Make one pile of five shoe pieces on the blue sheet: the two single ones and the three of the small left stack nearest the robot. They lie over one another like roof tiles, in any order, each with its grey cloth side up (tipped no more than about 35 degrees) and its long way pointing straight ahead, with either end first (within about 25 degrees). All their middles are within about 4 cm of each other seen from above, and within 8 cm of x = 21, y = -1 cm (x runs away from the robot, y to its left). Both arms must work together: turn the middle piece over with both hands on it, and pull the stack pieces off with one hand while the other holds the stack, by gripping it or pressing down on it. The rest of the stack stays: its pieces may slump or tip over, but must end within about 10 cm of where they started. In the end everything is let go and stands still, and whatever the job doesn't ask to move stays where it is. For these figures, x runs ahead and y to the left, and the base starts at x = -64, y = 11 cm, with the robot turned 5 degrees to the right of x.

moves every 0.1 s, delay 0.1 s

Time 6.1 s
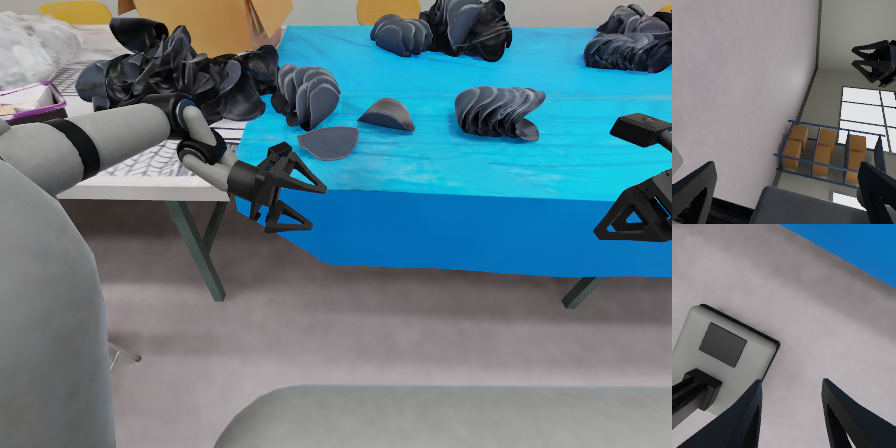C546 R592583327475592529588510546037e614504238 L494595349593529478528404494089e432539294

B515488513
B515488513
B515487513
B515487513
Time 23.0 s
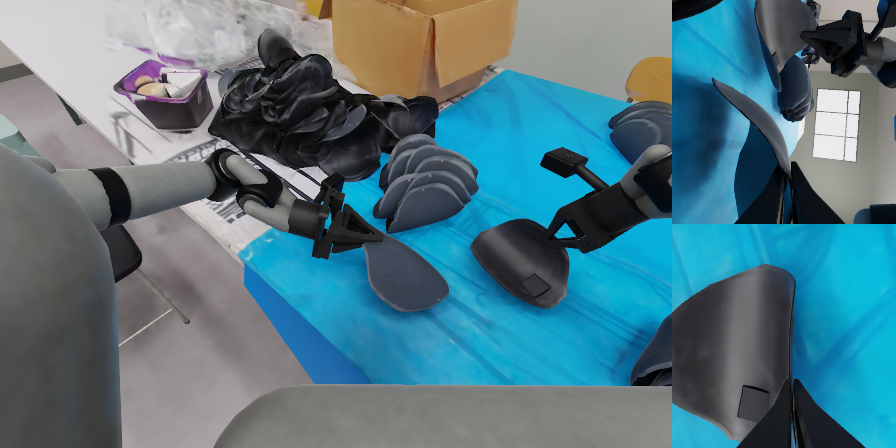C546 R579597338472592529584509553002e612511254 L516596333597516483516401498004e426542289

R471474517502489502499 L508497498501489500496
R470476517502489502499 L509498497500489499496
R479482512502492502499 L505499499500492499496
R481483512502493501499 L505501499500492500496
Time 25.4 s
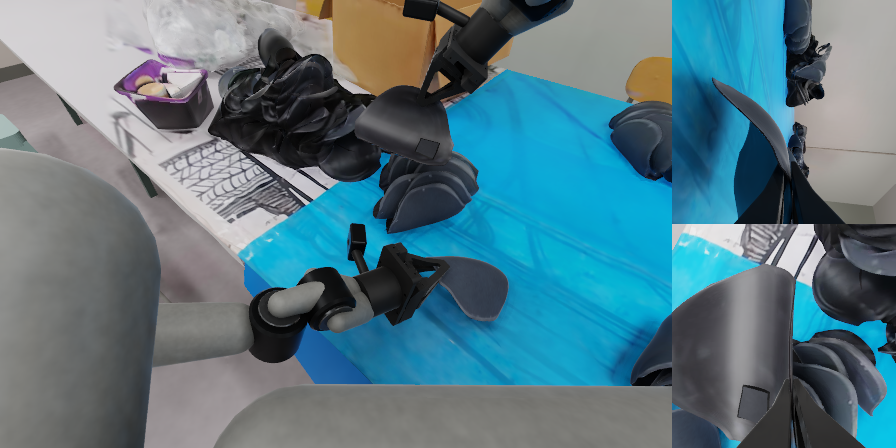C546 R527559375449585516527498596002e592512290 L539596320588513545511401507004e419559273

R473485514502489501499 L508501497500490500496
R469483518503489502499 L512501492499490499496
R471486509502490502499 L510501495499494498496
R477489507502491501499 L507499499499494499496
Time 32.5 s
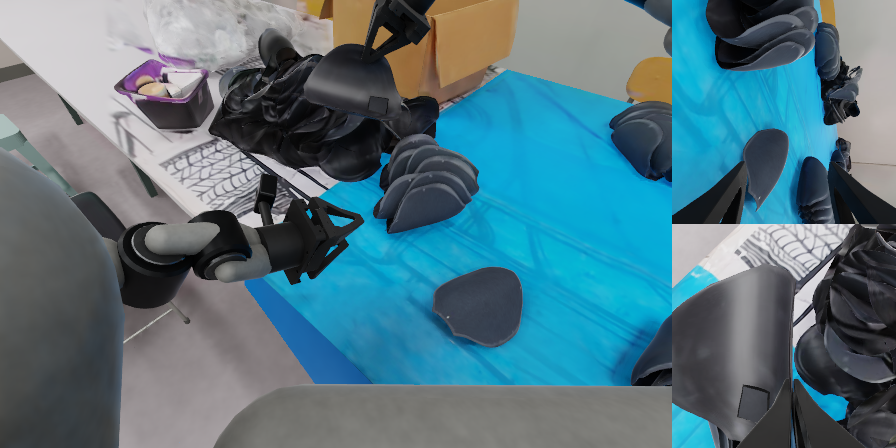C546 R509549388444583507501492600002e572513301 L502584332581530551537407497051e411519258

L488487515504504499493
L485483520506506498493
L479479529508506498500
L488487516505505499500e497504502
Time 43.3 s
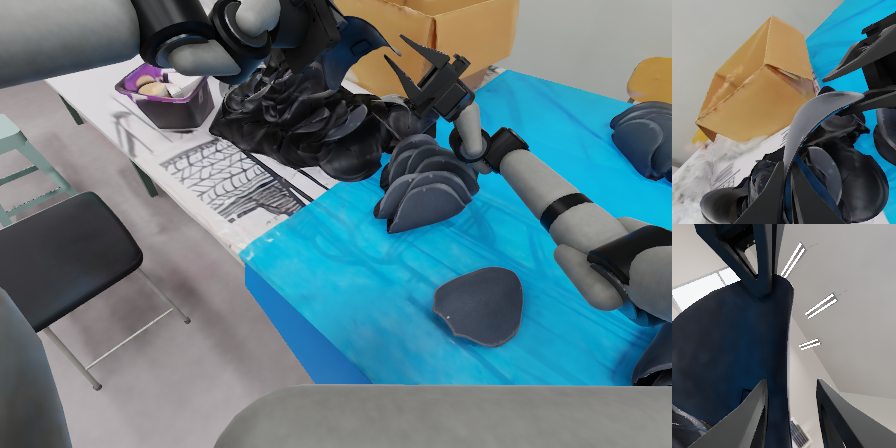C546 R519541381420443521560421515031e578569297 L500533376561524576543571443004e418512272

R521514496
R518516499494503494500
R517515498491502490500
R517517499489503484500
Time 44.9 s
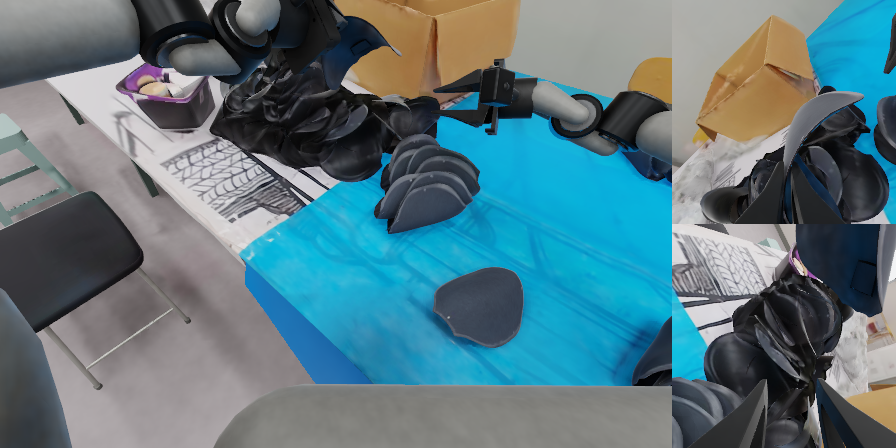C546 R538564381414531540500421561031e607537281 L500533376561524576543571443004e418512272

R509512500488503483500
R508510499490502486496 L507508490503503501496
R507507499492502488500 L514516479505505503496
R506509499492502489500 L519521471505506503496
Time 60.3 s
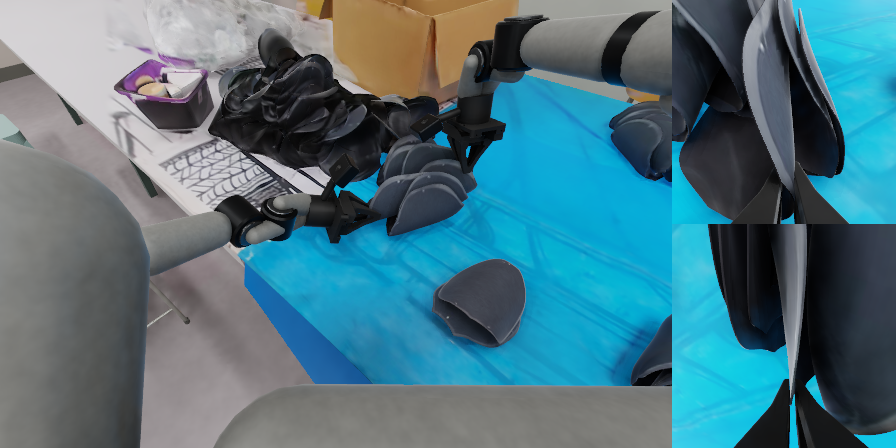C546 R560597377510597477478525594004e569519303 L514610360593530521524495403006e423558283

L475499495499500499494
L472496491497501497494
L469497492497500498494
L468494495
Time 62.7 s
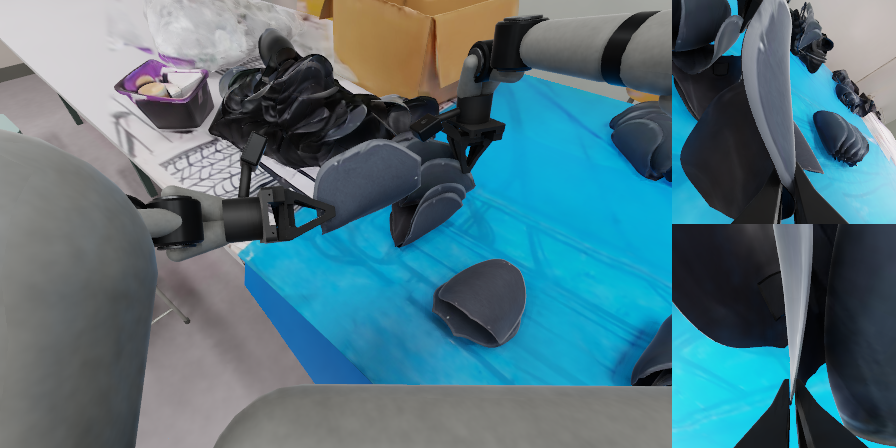C546 R560597377509597477477525594004e569519303 L500578331595514529528422444006e408523257

L530488484483495491494
L531489485484495490494
L532489485484495490494
L532490486483494490494
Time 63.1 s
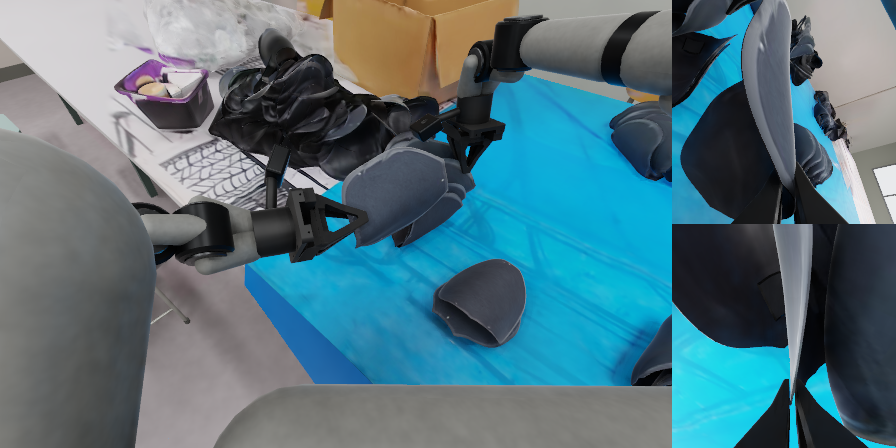C546 R560597377509597477477525594004e569519303 L511575324594511533523408467006e409524258

L532491487483494490494e505507511
L533494488483494489494e506511515
L534492491486495490494
L533495494486494491494
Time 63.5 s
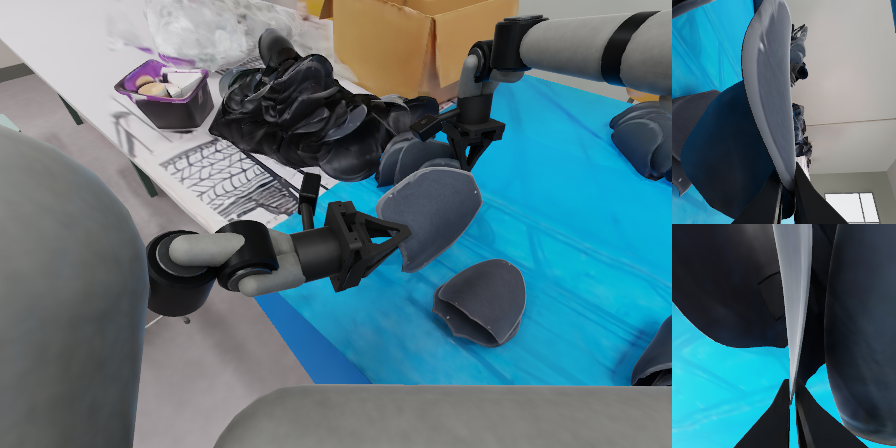C546 R560597377509597477477525594004e569519303 L522574320592509539513401492006e410530262

L536499488483494490494
L536503489482494490494
L537502490482494489494
L533507489484495490494
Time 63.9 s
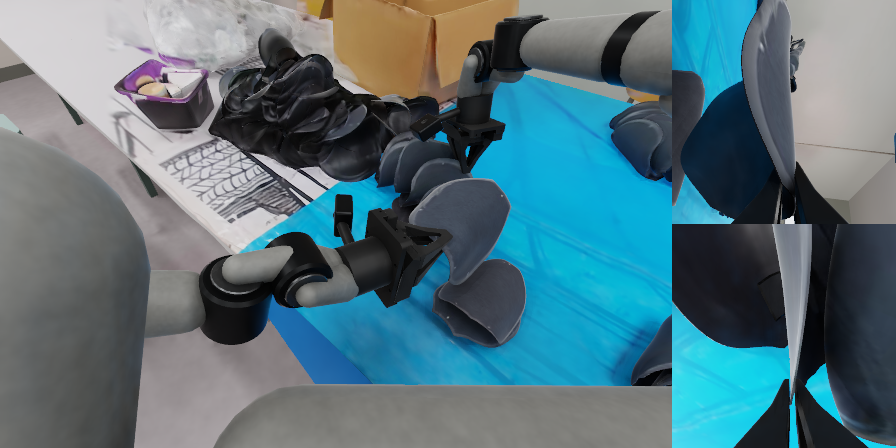C546 R560597377509597477477525594004e569519303 L536576316589508545501401516006e414542270

L528509489486496491494
L521510492488497493494e513547502
L512512495492498496494e508541494
L505512497495498496494
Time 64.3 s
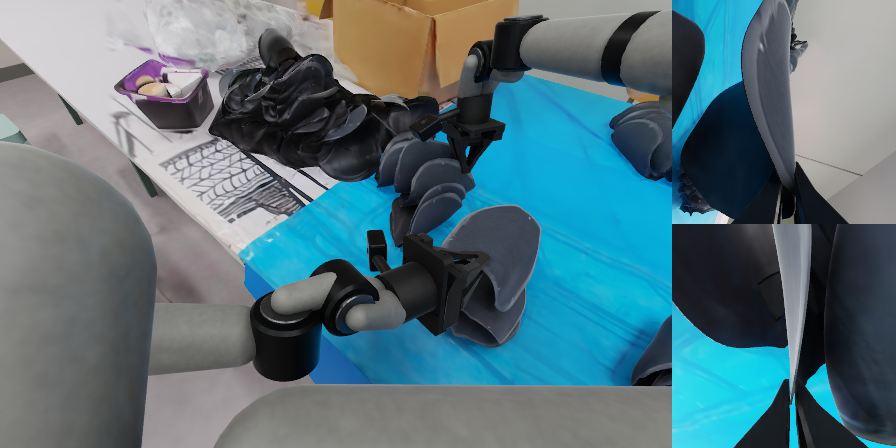C546 R560597377509597477477525594004e569519303 L544581311588509546492406534006e418556273

L503509498497498497494
L502507500498498498494
L502505500498499498494e503520490
L502504500e503522488
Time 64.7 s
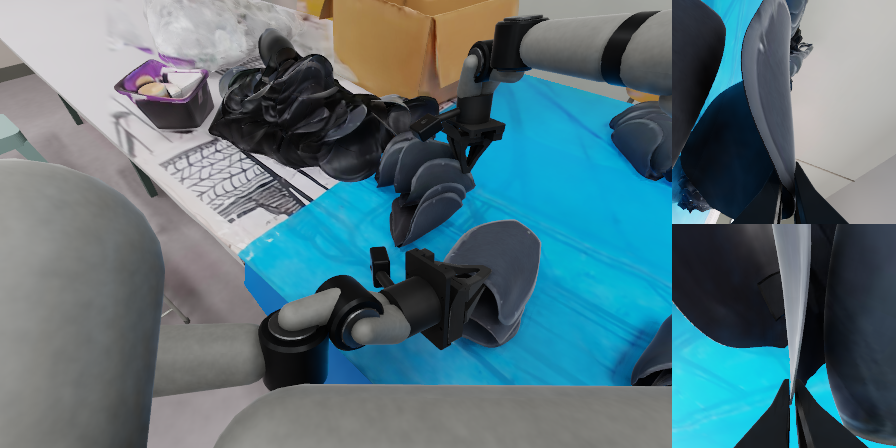C546 R560597377509597477477525594004e569519303 L545584310588509547490408537006e419563270

L502505499498499498494
L503501498499499497494
L503502498
L503501499499499498495
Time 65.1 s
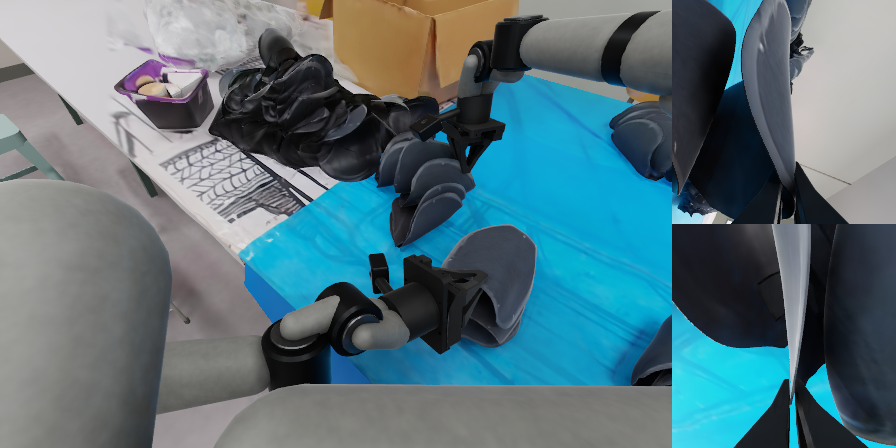C546 R560597377509597477477525594004e569519303 L545586310588509547489408538006e420568267

Le503511494
Le502510494
hold
L501496502
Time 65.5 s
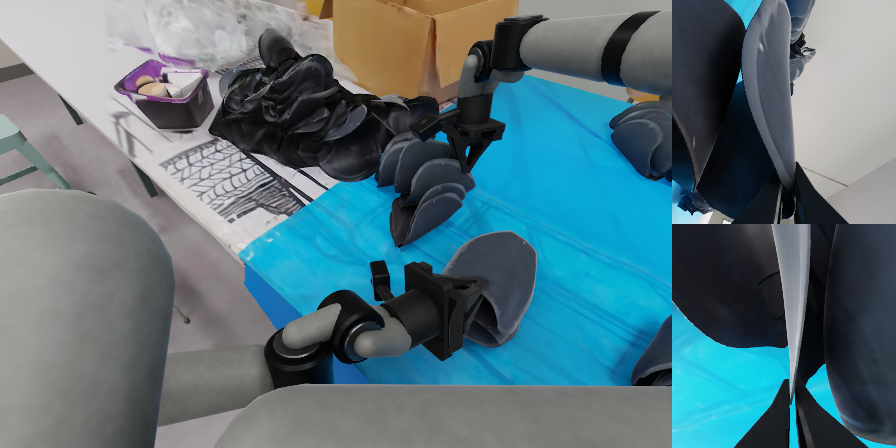C546 R560597377509597477477525594004e569519303 L545588309588510547488409540006e420570266

L501495502
L501497502
L500498501
hold
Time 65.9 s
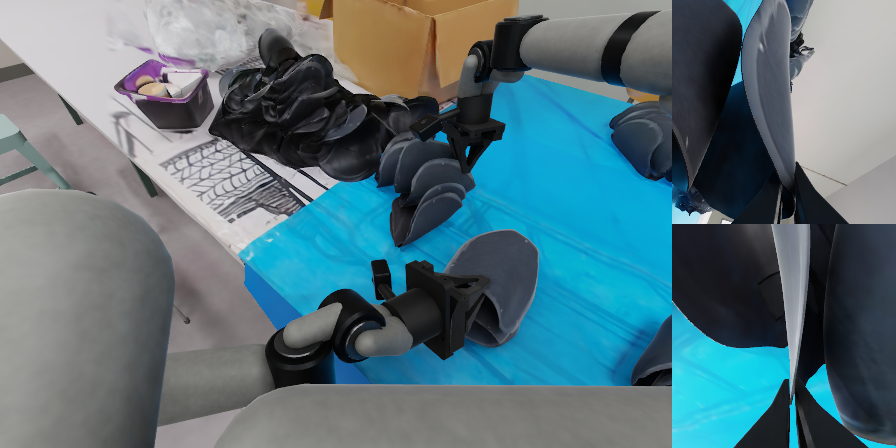C546 R560597377509597477477525594004e569519303 L546587309588509547487409540006e420570266

hold
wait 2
L500508498501499499494
L500514495501499498494
L501515494
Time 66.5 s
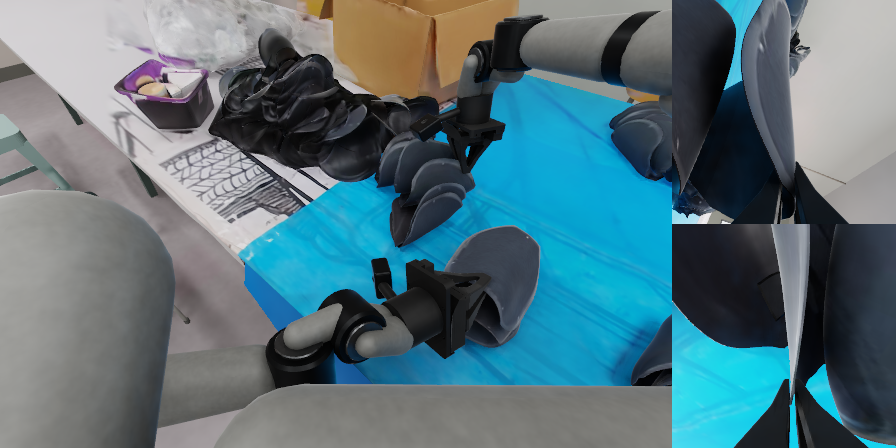C546 R560597377509597477477525594004e569519303 L546588309587506548485408537006e420571265

L500514496500500499494
L501512497e502510492
L500514497e502510491
L500510498
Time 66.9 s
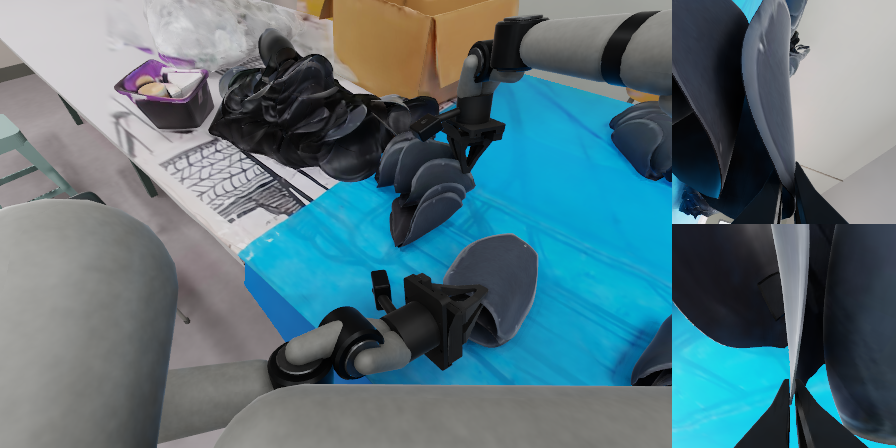C546 R560597377509597477477525594004e569519303 L546592308587504549484409537006e421573264

L500505500496500506514
L500501502493500512509
L500497504492499514521
L502495501491500514514
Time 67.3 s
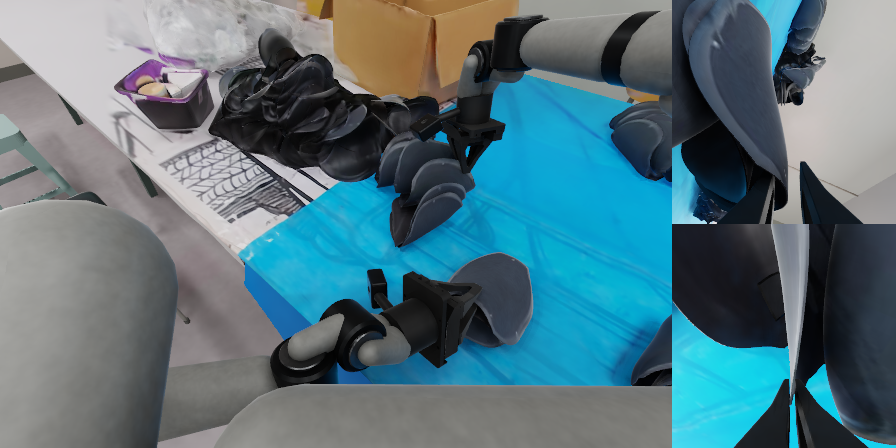C546 R560597377509597477477525594004e569519303 L545593310585519549496410543020e422573266

L501498501490500515524
L502496501491500515516
L502497499494501509509e508488522
L502498499498501503500e502492511
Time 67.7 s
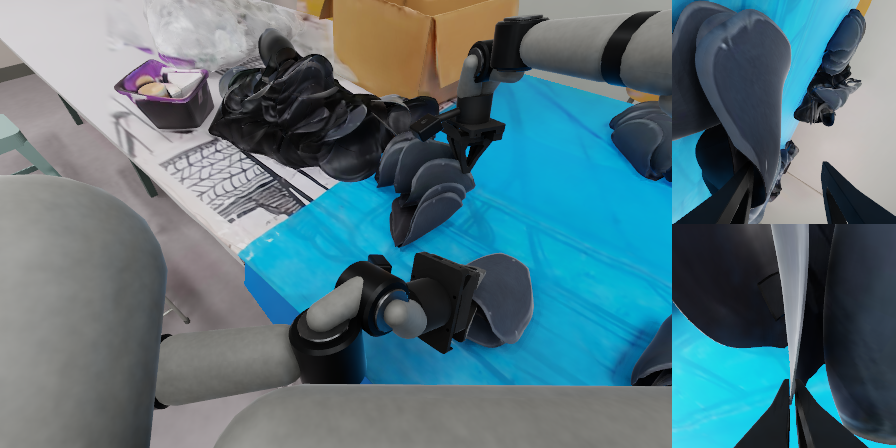C546 R560597377509597477477525594004e569519303 L546591311580539546512415552043e426572273

L500503499
L499505497
L499505497
L499505498
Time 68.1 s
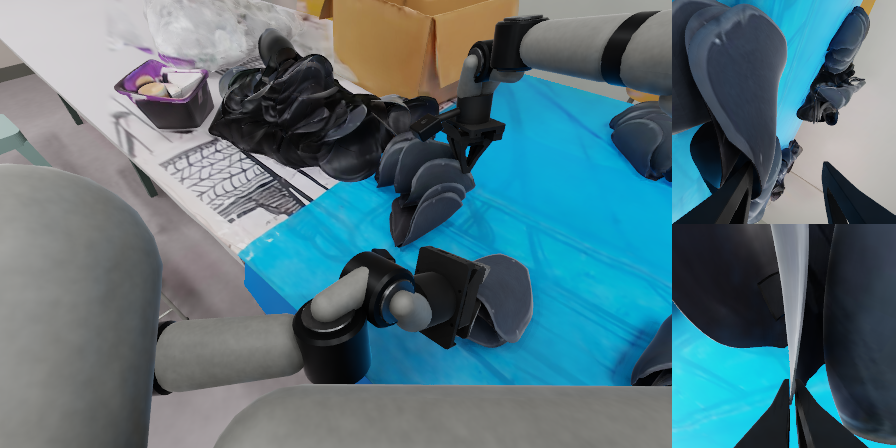C546 R560597377509597477477525594004e569519303 L546591310580540545512416552043e426570275

L500503499
L500502499
hold
hold
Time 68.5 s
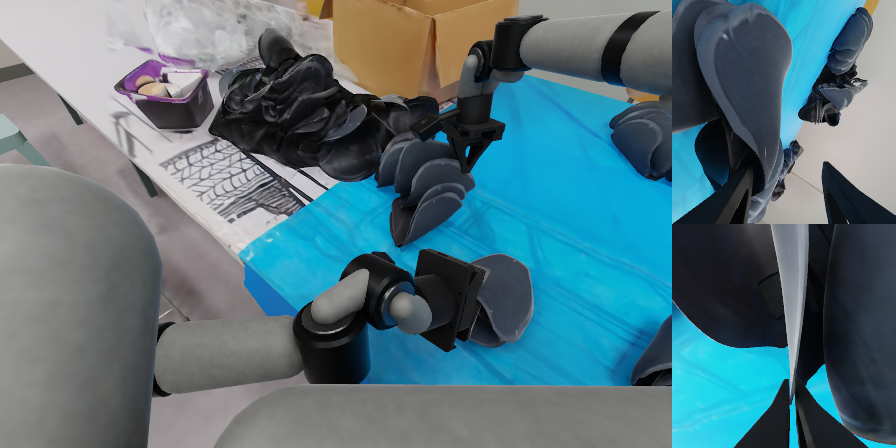C546 R560597377509597477477525594004e569519303 L546592310580540545513416553043e425569275

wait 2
L491501489
L481502479
L477503482505502503500
L476502498512503507500
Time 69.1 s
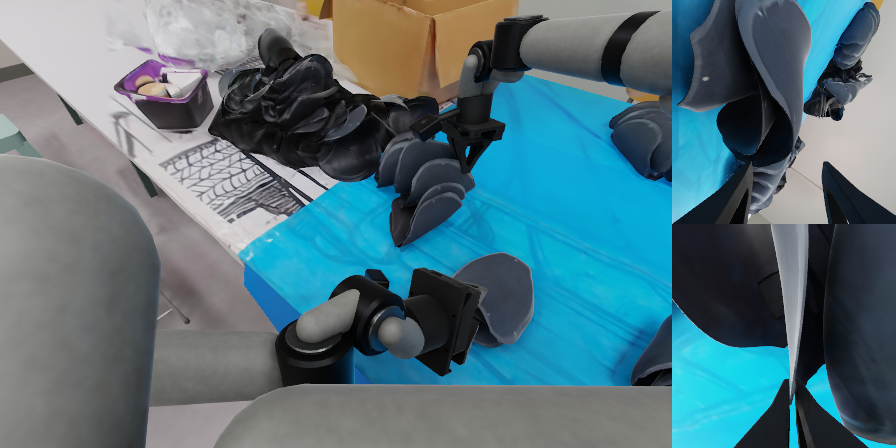C546 R560597377509597477477525594004e569519303 L540595302579543544515417554043e421561274

L484499507517505507500
L488503505516506509500
L489504510517506510500
L489505509517507510500
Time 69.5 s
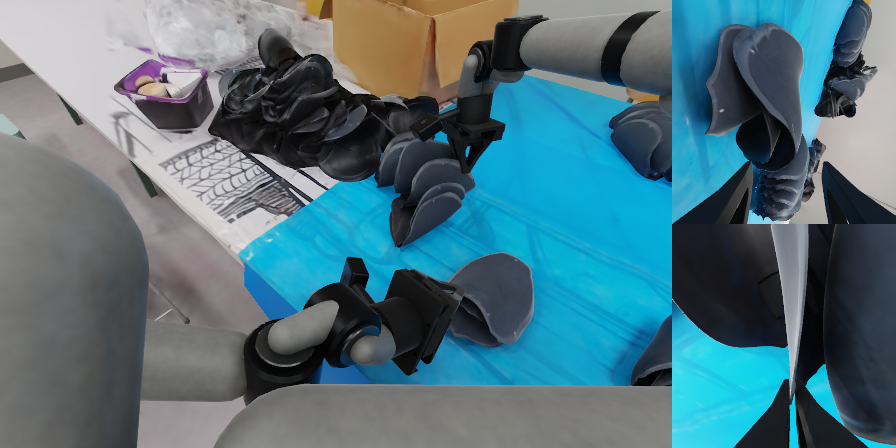C546 R560597377509597477477525594004e569519303 L535594306578540548527409532043e418549274

L490506509517507510496
L490506510516507510500
L492506511516507510495e505475510
L492506511516507510500e508473512
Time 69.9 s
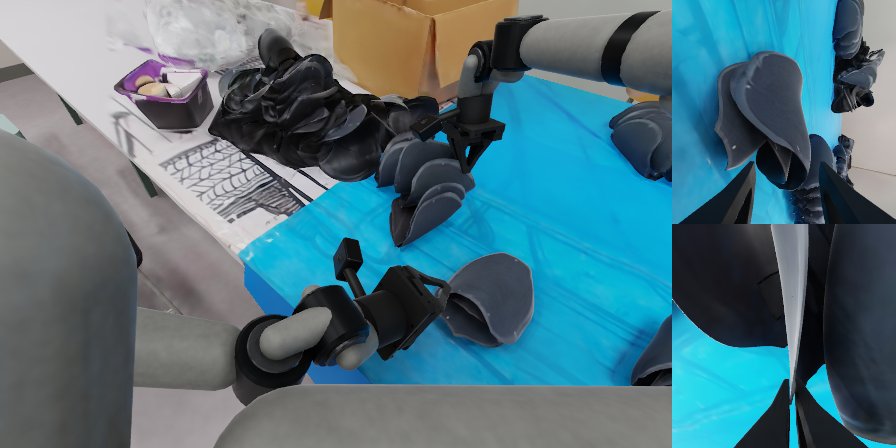C546 R560597377509597477477525594004e569519303 L530597309577541550542410510039e418542276

L494502515518507510500
L495500516519507509500
L495503514517507509500
L494505513516506510500e510484511
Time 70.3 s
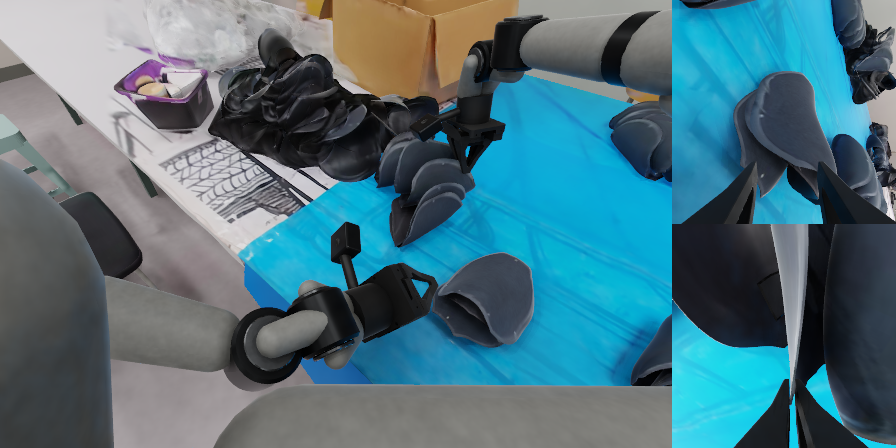C546 R560597377509597477477525594004e569519303 L528598314577538552552416484038e421535280

L495504515517506510500e512484512
L497502515518507510500
L497502516517507509495
L495505514516507510495
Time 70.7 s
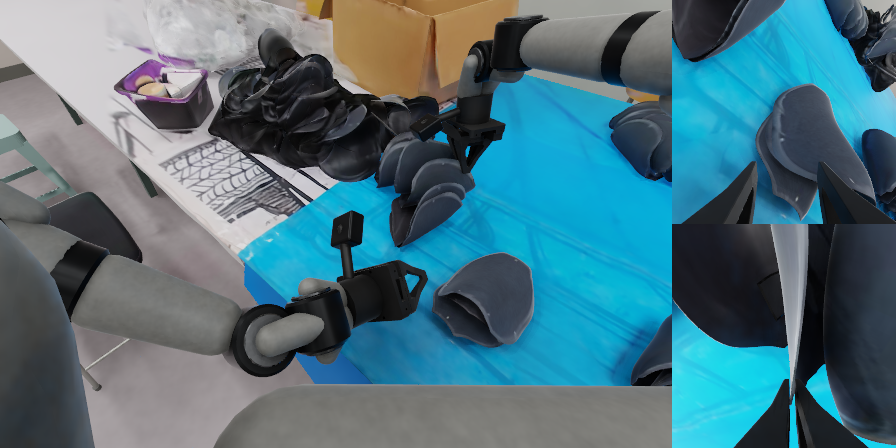C546 R560597377509597477477525594004e569519303 L526600320576536554560430462035e425531283

L495505516516506510500
L496504516516506510500
L498504516517507510500
L498504517517507510500
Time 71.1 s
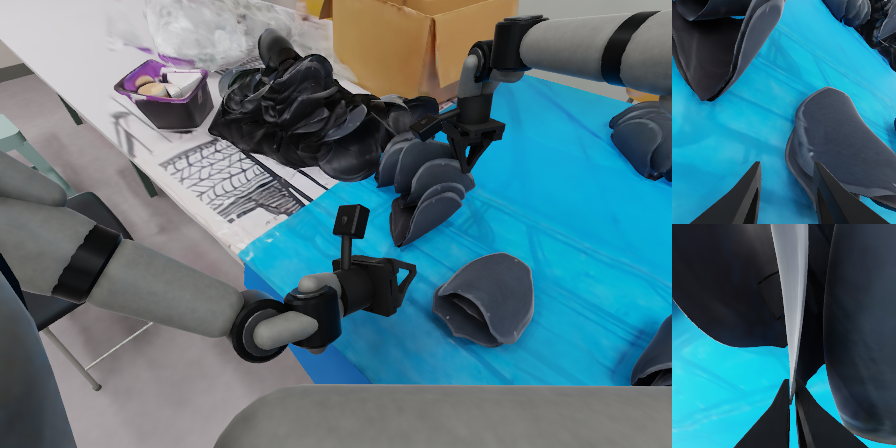C546 R560597377509597477477525594004e569519303 L524602326576534555565450442032e429529287

L498504518516506510500
L499504518516506510500
L500504519517507509495
L500505519517507509495
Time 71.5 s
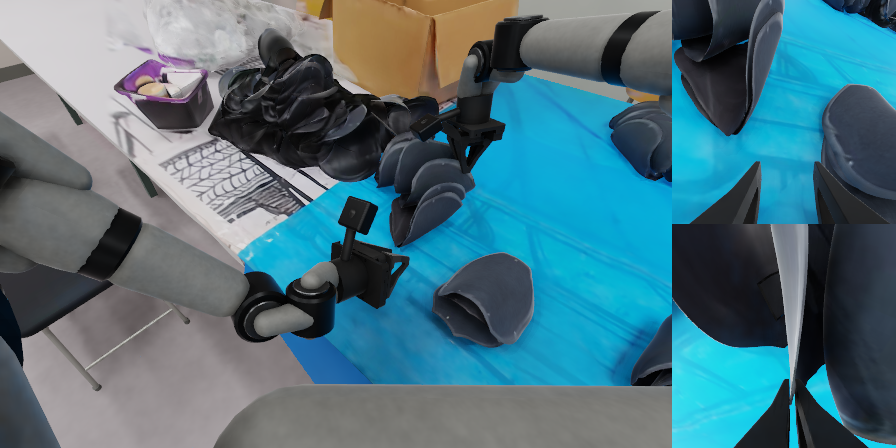C546 R560597377509597477477525594004e569519303 L523604333576532556564473428031e432529290

L501505520516506510495e506508506
L502504518514505509500e504509505
L502504514509503506500
L503505510505502504500
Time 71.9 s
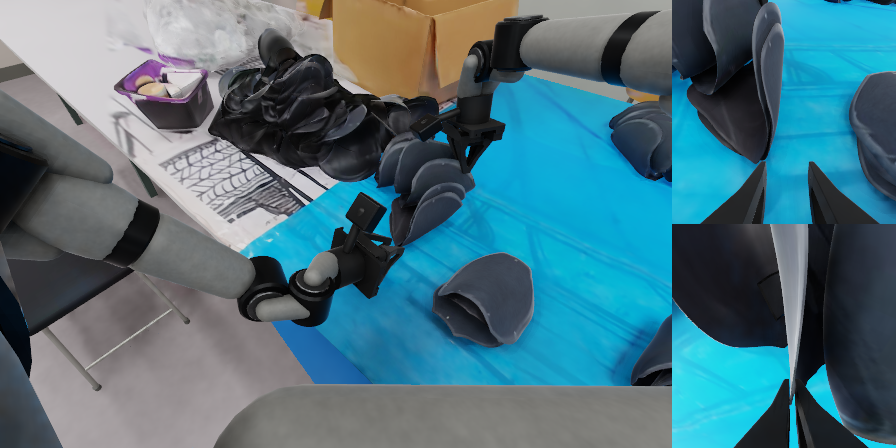C546 R560597377509597477477525594004e569519303 L522606340577530557561495421026e435530293

L507504508504502502500
L507503508503501502500
L506503506502501502500
L505502506e498508500
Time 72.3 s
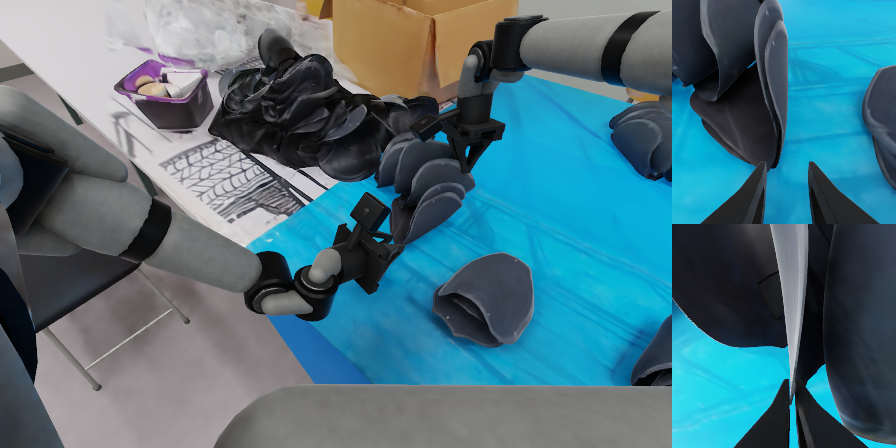C546 R560597377509597477477525594004e569519303 L525607342577530556559499420026e437532294

L504502507503501501500e497509500
L503503505
L502504505502500502500
L503503503
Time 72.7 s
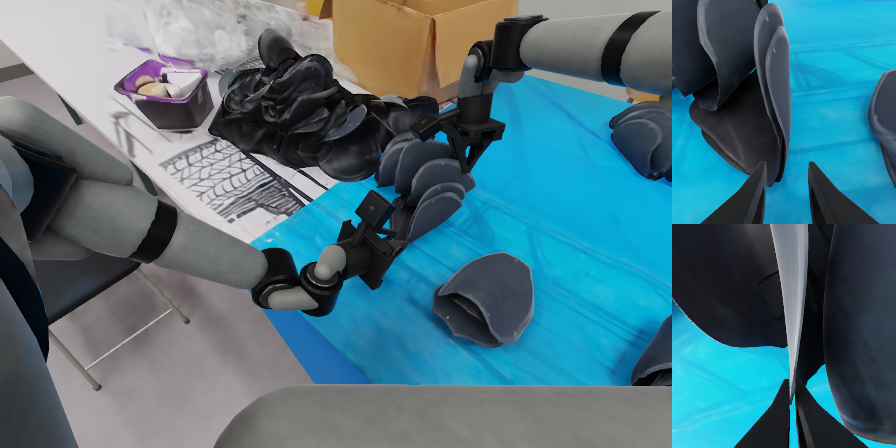C546 R560597377509597477477525594004e569519303 L526608344577529557559501419026e437534294

L503502502
L501501502
L500501502
L500501502
hold
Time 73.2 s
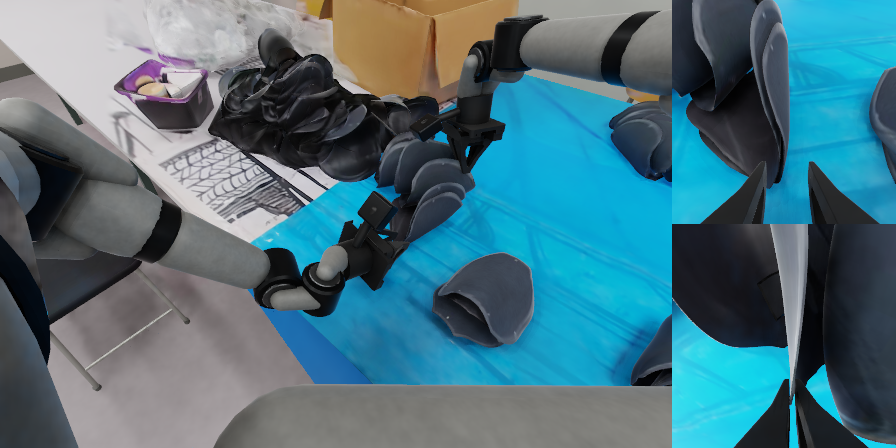C546 R560597377509597477477525594004e569519303 L526608344577529557559502419026e437534295

hold
hold
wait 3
L502501502500499507500
L504503504500497513500
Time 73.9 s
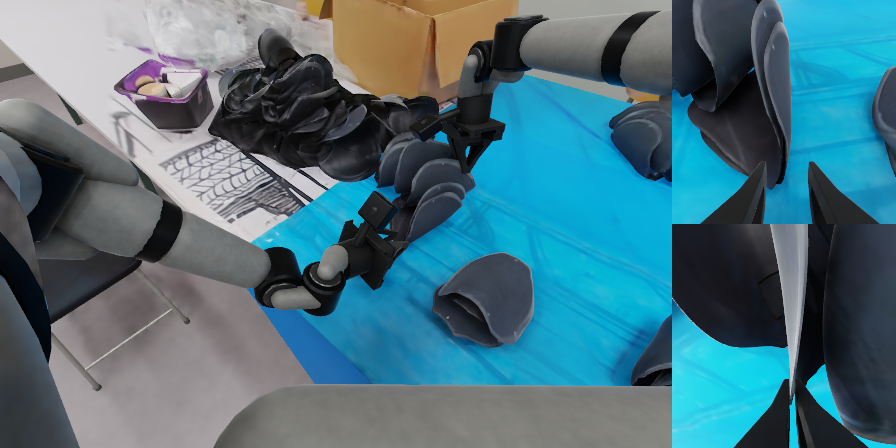C546 R560597377509597477477525594004e569519303 L527609345576533557558506419026e435540293

L505502503500495513500e457580461
L495517500498493515500e472586461
L492526499496495511500e491558475
L503519495495499502500
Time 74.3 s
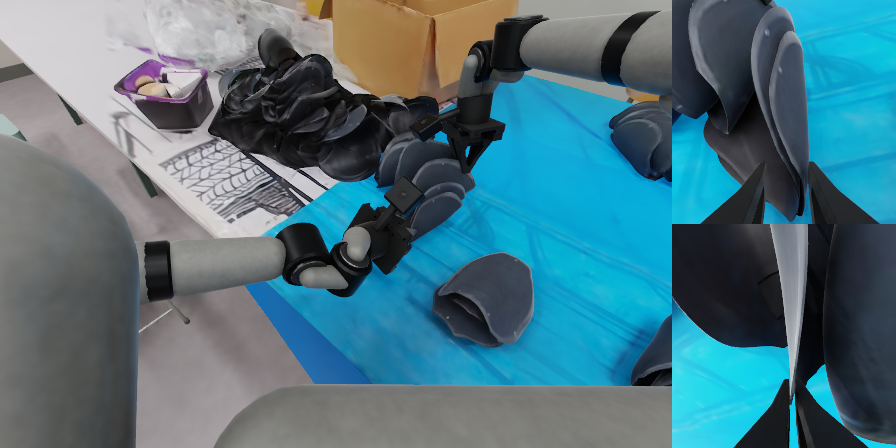C546 R560597377509597477477525594004e569519303 L529609349565543562562517423026e427558285

L508507500
L507502500
L505502501e503516494
L505502502e503520492
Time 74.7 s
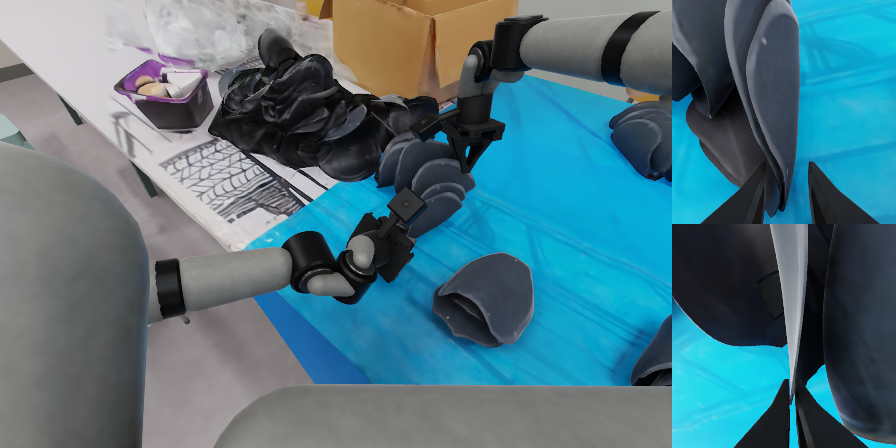C546 R560597377509597477477525594004e569519303 L530612350565544562562517423026e428565283

L507504498
L509503497
L507502499
L506502500e505516494
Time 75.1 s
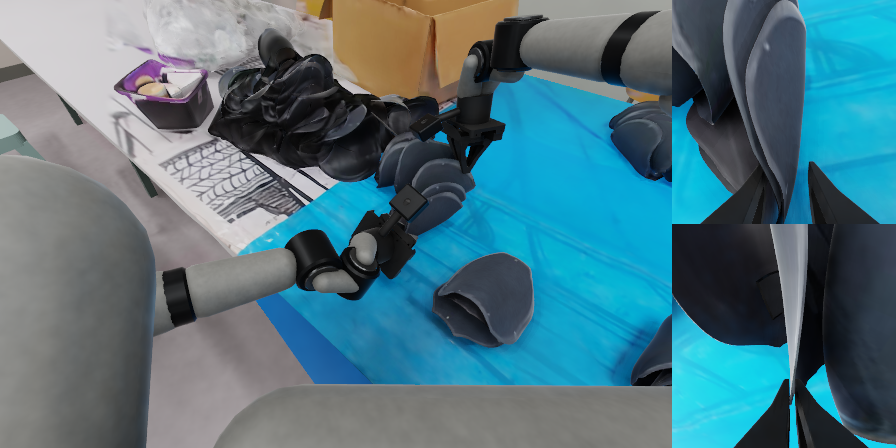C546 R560597377509597477477525594004e569519303 L532612351566543562562516423026e429570282

L504503498500501500474e503515493
L504502496499501499474
L504498496500501499486
L503498497500501499487
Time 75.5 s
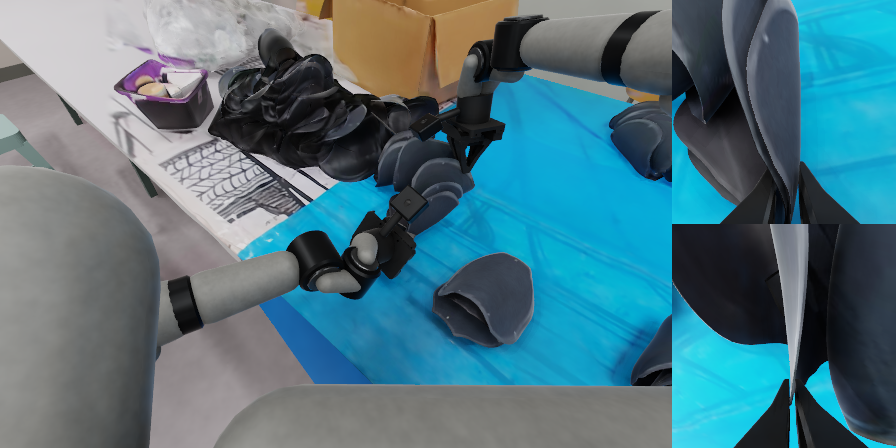C546 R560597377509597477477525594004e569519303 L532613352565544562562516423013e430573280

L503498497500501499488
L503498497500501499488
L503498497
L502499498
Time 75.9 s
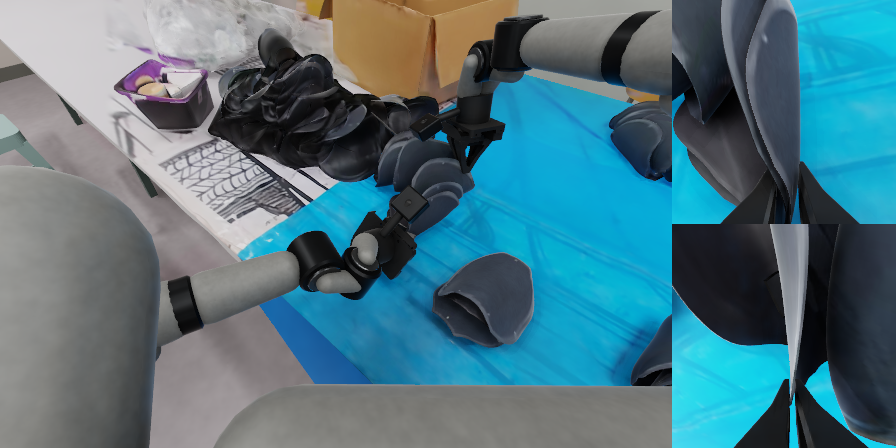C546 R560597377509597477477525594004e569519303 L532613352566544561562516423013e430573280

hold
hold
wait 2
L492497494497500498490
L485494488494500496490
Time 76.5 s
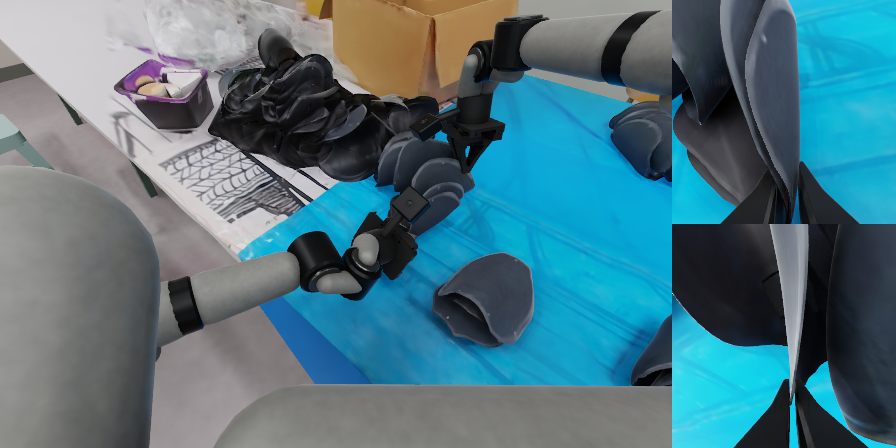C546 R560597377509597477477525594004e569519303 L532613350566544560561514422013e428572279

L475494484494500496490
L470498481495500497490e473490474
L476501489497499498490e482497479
L477505486
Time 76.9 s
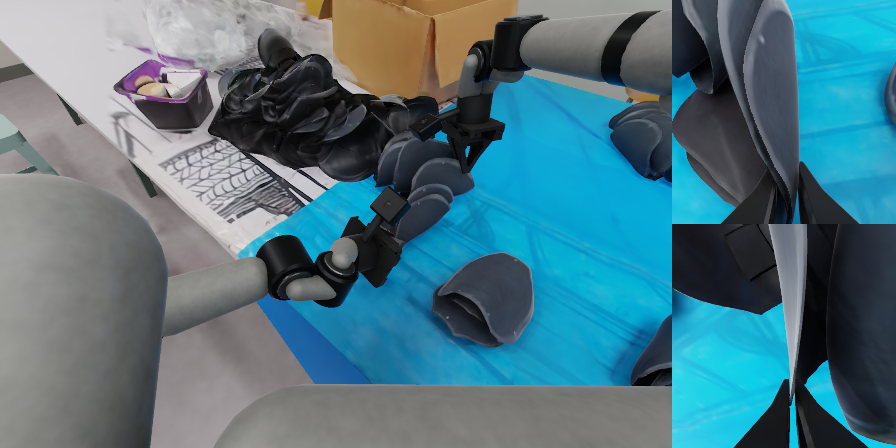C546 R560597377509597477477525594004e569519303 L523610343568545557562506422013e420567273

L474502482
L470502481
L476499482496499497490
L484491481492498493490
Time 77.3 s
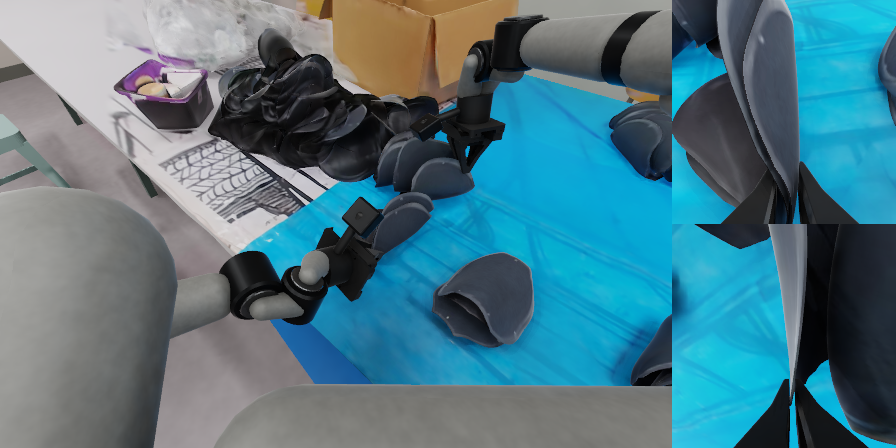C546 R560597377509597477477525594004e569519303 L514610337569545557562503422013e414561266

L498484486488497489490
L507482491486497488490
L512479495486497487490e500485507
L511477497487497487490e500481509
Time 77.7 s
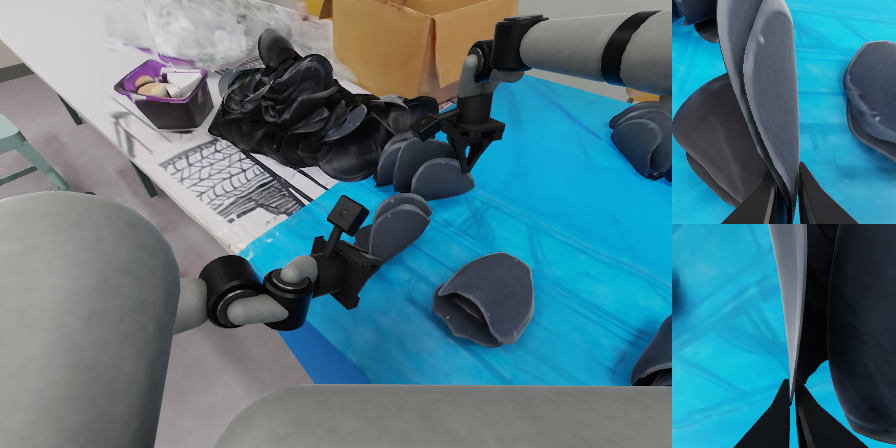C546 R560597377509597477477525594004e569519303 L516603331575543551564477426013e411555264

L510477498488497487490
L510481497487497487490
L511482495486497486490
L513480495486497486490e502487507
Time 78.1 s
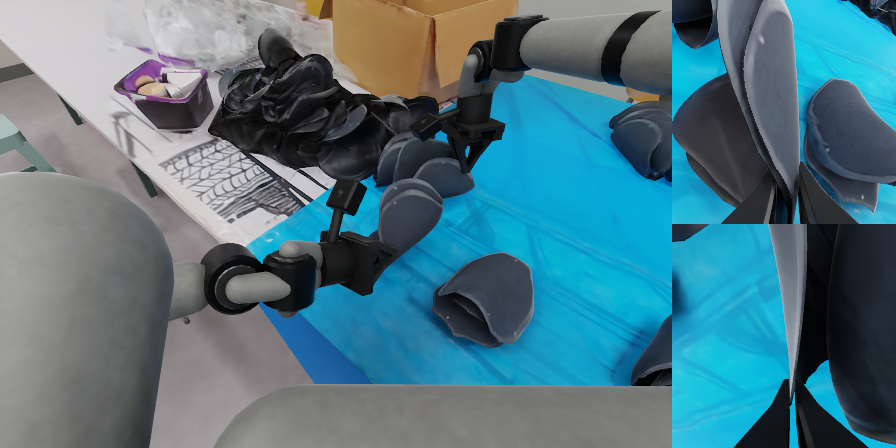C546 R560597377509597477477525594004e569519303 L521596327580539545560450437013e411551267

L512481497487497486490e502485508
L512481497488497487490
L510485498487496487490
L511484497486497487490
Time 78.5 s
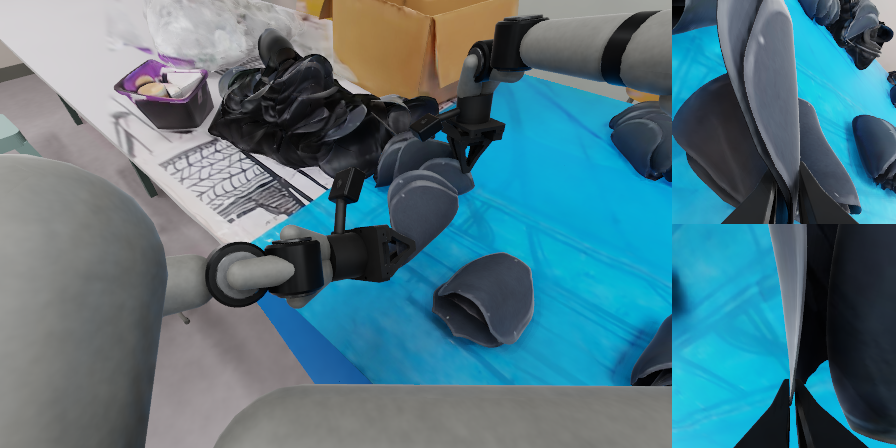C546 R560597377509597477477525594004e569519303 L525589326584533542552429452013e412548268

L514482495486497485490e503491507
L513482497486497485490e504489508
L512484496487497487490
L510485500488496487490
